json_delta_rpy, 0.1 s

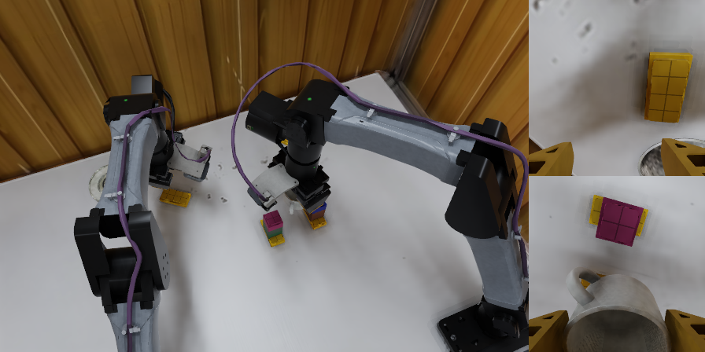R 335 -47 124, -1 5 -100, 96 27 0, 59. L 511 170 73, 16 -8 -98, -81 56 -18, 50. Camera 5 145 803, 49 -19 -85, -36 -93 0

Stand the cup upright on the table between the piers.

{"right": {"position": {"x": -0.2, "y": -0.4, "z": -0.2}, "grip": 0.19}, "left": {"position": {"x": -1.6, "y": 0.6, "z": -1.6}, "rotation": {"roll": 0.2, "pitch": 0.5, "yaw": -0.1}, "grip": 0.53}}
